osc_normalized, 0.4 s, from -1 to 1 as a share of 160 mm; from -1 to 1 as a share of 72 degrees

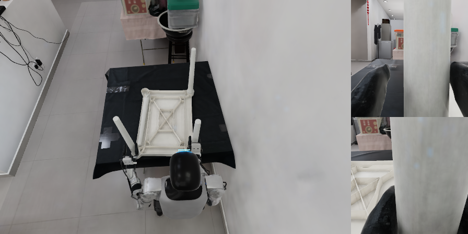R 282 -87 204, 100 -7 -3, -7 -100 2, 36. L 284 290 146, 95 2 32, 0 -100 7, 55. Camera -186 40 1159, 55 -2 -84, -5 -100 -1

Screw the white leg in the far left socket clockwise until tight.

[0.000, 0.000, 0.000, 0.000, 0.000, 0.000, 0.99, 0.049, 0.054, 0.148, -0.070, 0.243, 0.436, -0.43]
